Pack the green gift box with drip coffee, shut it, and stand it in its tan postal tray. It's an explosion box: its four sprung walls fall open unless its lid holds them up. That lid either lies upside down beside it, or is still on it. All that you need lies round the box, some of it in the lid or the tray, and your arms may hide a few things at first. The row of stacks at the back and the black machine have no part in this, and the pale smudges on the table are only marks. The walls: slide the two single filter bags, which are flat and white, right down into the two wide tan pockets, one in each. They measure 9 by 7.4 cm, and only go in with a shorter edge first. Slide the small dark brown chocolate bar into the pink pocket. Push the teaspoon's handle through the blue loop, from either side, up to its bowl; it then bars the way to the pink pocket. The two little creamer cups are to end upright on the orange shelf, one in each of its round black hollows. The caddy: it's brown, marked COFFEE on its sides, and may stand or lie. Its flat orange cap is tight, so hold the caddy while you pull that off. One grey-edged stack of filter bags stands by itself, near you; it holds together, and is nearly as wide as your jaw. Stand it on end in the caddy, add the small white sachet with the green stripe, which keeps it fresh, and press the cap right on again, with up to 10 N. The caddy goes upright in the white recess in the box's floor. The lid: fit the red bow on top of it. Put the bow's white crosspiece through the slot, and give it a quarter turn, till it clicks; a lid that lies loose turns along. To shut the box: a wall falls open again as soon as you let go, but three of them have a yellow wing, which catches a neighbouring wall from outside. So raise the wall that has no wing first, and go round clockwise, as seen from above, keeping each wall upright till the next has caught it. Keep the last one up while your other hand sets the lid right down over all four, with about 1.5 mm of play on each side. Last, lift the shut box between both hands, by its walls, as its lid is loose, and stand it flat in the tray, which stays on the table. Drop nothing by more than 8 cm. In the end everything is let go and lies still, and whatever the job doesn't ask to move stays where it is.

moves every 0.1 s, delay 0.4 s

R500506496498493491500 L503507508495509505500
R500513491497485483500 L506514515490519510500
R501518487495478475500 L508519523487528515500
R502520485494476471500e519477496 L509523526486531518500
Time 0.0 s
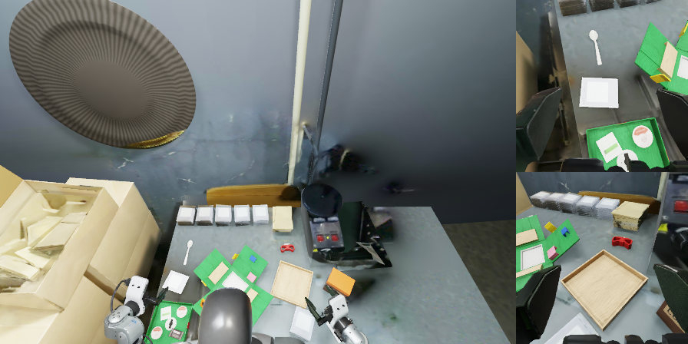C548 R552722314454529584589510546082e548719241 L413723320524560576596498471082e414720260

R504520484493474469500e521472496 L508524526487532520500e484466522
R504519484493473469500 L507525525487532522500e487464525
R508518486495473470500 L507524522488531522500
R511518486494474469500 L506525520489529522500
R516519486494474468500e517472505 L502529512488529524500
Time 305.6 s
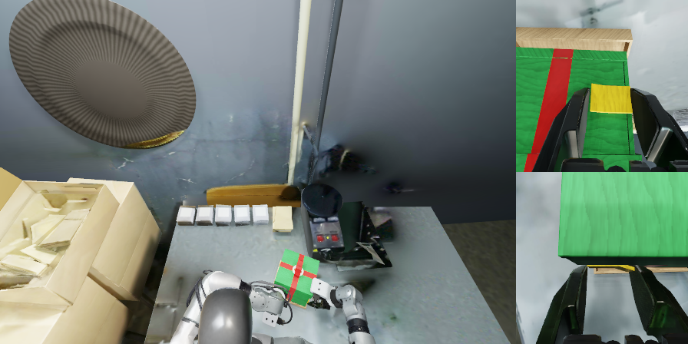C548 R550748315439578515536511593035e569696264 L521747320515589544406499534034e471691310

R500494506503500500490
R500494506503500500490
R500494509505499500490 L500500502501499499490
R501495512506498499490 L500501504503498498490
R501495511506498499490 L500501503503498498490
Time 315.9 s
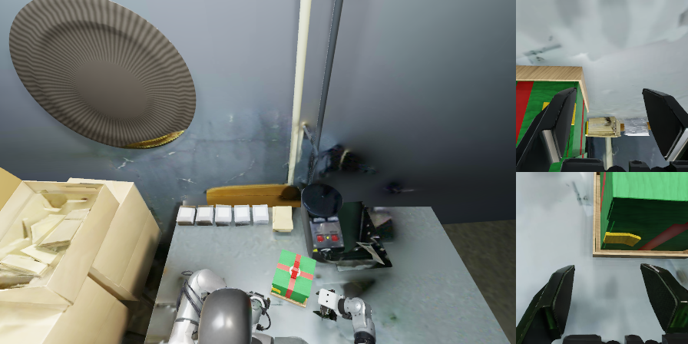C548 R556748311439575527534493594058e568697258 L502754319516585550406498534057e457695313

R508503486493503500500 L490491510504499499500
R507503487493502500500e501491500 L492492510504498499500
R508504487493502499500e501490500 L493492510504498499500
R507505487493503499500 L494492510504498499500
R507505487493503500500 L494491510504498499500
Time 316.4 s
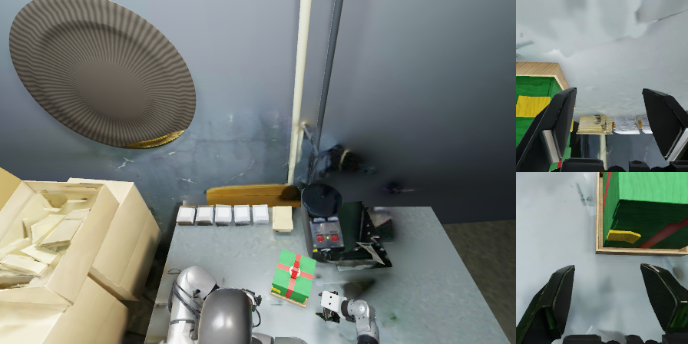C548 R557746309439574528533492594058e568695257 L495753320517585549406499534057e451691314

R507505488493503500500 L494492511504498499500
R507504488493502499500 L495492510504498499500
R507505488493502499500 L497493510503498499500
R506506489493502499500 L499493509503498499500
R506506489493502499500 L499494509504498499500
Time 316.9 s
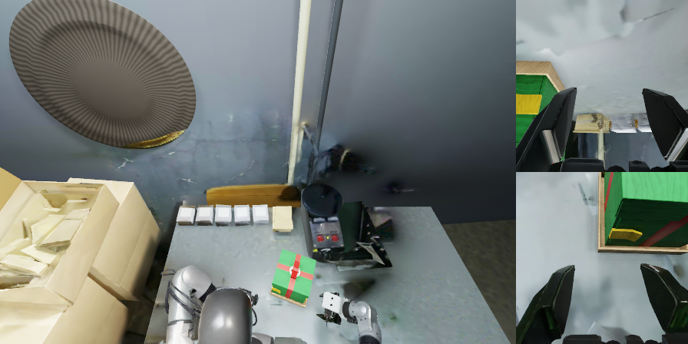C548 R557745308439574527533493594058e569693256 L493752320517585550406499534057e448690314

R506506489493503499500 L499493510504497499500
R506506489493503499500 L499493510504497499500
R506506490493503499500 L500494510504497499500
R506507489493502499500 L499494510504497499500
R506507489493502499500 L500493510504497499500
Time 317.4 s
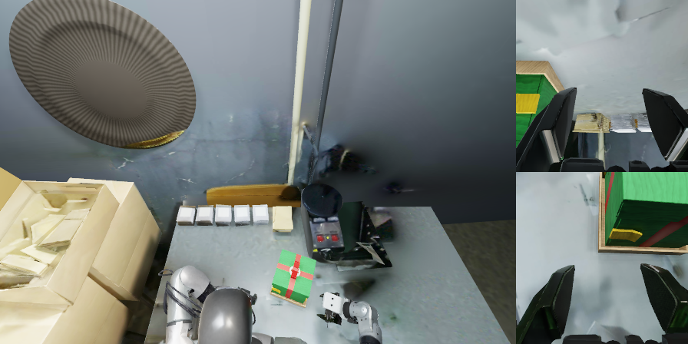C548 R558744308439574527533492594058e569693256 L492752321517585549406499535057e447689314

R507507489493502499500 L499493510504497499500
R507507488493502500500 L499494510504497499500
R506507488493502500500 L499494510504497499500
R506507488492503499500 L499494509503497499500
R505507488492503499500 L499494509503497500500
R506507489493503499500 L499494509503497500500
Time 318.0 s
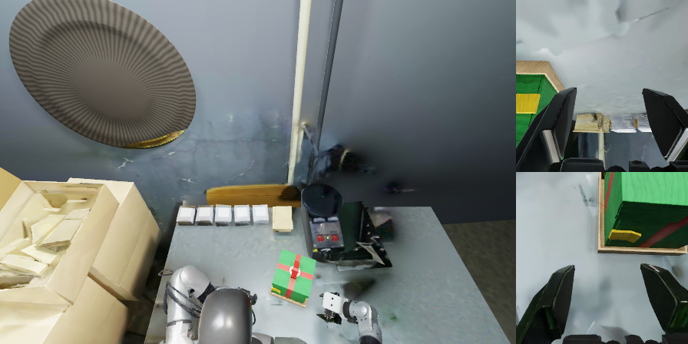C548 R558744308439574528533492594058e569692256 L492752320518585549406499535057e447689314

R506506490493503500500 L499493510504497499500
R506507489493503500500 L500493510504497499500
R506507489493502500500 L500493510504497499500
R506507489493502499500 L500493510504497499500
R506507488493503499500 L500493510504497499500
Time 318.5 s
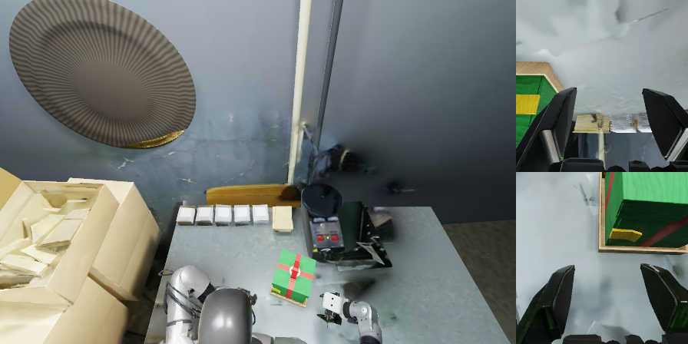C548 R558744308439574528533492594058e569692256 L492752320517585549406499535057e447689314

R506507488492503499500 L500493510504497499500
R506507489493503499500 L500493510504497499500
R506507489493502499500 L500493510504497499500
R506507488493502499500 L500493510504497499500
R506507488493502499500 L500494508503498499500
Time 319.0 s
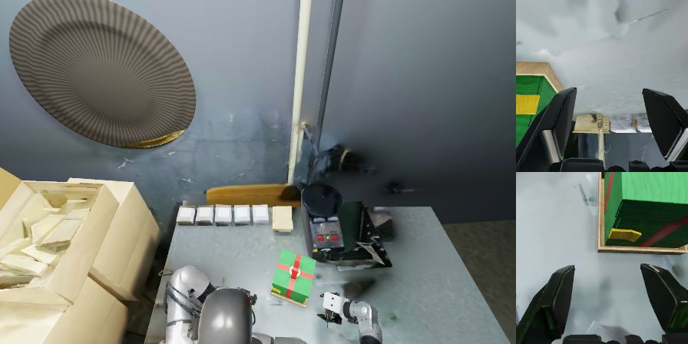C548 R558744308439574528533492594058e569693256 L492752320517585549406499535057e447689314

R506507488493502499500 L500496505
R506507489493502499500 L500498503
R506507488492502499500 L501498502
R506507488492503499500 L500498502
R506507488492503499500 L500498502
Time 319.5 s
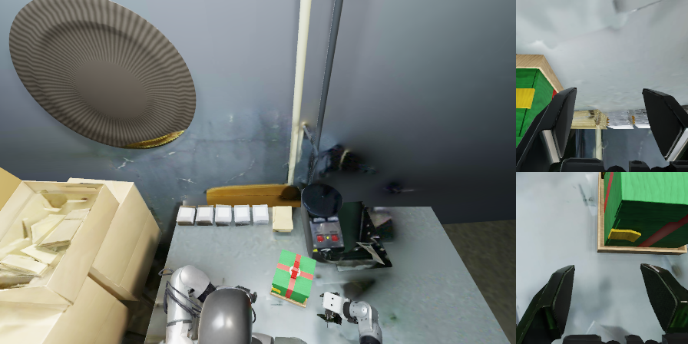C548 R558744308439574528533492594058e569692256 L492751322516584552406498533057e447689314

R506507489493502499500 L500498502
R506507489493502499500 L501498502
R507507489493502499500 L500498502
R506508488492502499500 L500499502
R506508488492503499500
R506507488492503499500
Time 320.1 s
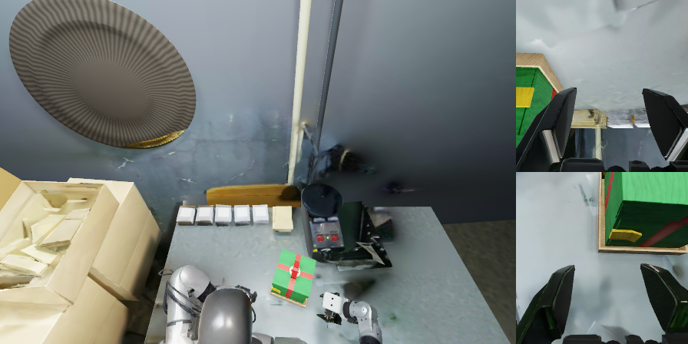C548 R558744308439574528533492594058e569692256 L492750322517584552406498533057e447689314

R507507489493503499500
R507506489493502499500
R506507489493502499500
R506507489493502499500
R506507489493502499500
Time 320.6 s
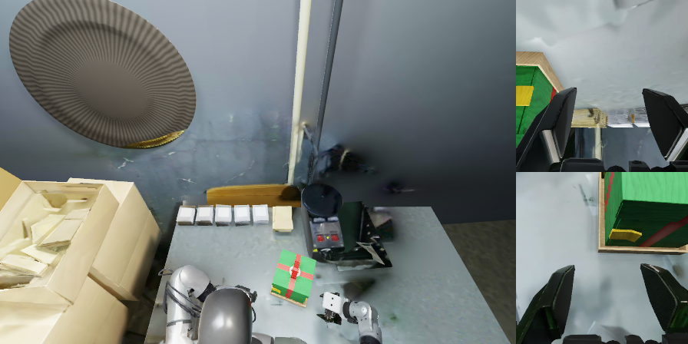C548 R558744308439574528533492594058e569692256 L492750323517584552405498532057e447688314

R506507488493502499500
R506507488493502499500
R507507488493502499500
R507507489493503499500
R507508488492503499500
R506507488492503499500
R507507488492503499500
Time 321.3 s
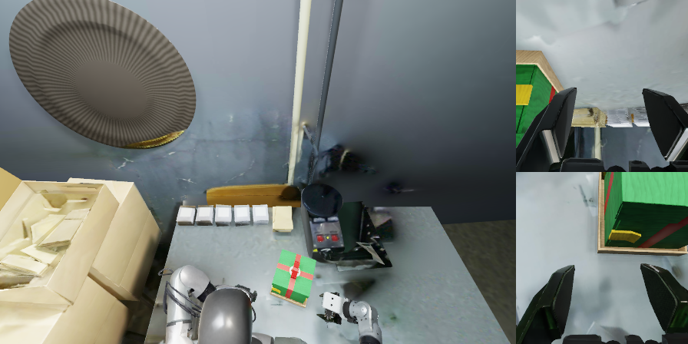C548 R558744308439574528533492594058e569692256 L492750323517583553405498532057e447688314

R506507489493502499500
R506507489493502499500
R506507489493502499500
R506507488493502499500
R507507488493502499500
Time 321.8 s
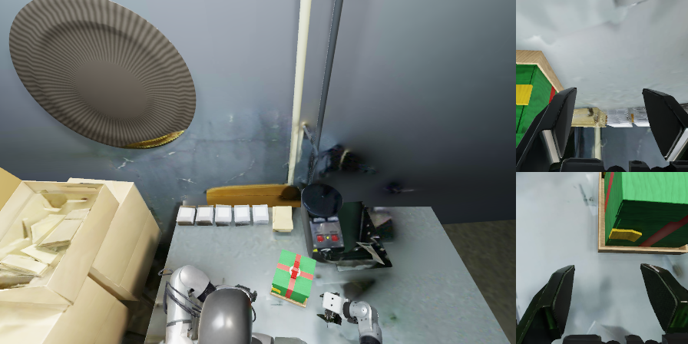C548 R558744308439574528533492594058e569692256 L492750323517583553405498532057e447688314

R507507488492503499500
R507508488492503499500
R506508488492503499500
R506507488493502499500
R506507488493502499500
R506507489493502499500
R507507488493503499500
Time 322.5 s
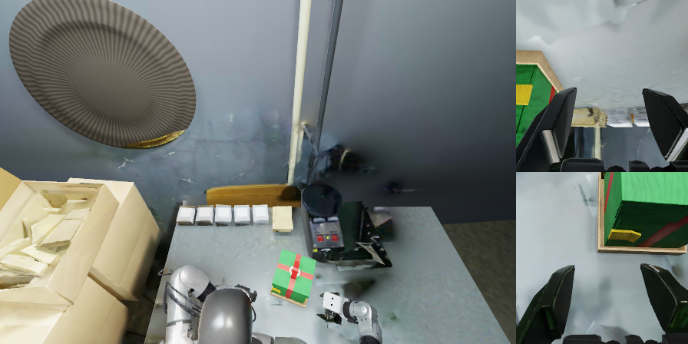C548 R558744308439574528533492594058e569692256 L492750323517583553405498532057e447688314

R507508488492503499500
R507507489493503499500
R506507489493503499500
R506507488493502499500
R506507488492502500500
R506507488492502500500
R507508488492503499500
R506507488493503499500
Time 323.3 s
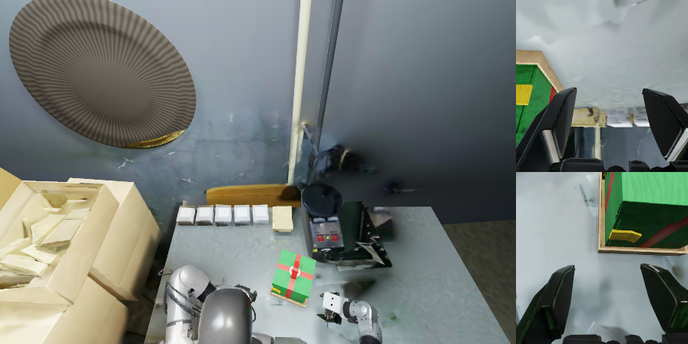C548 R558744308439574527533492594058e569693256 L492750323517583553405498532057e447688314

done
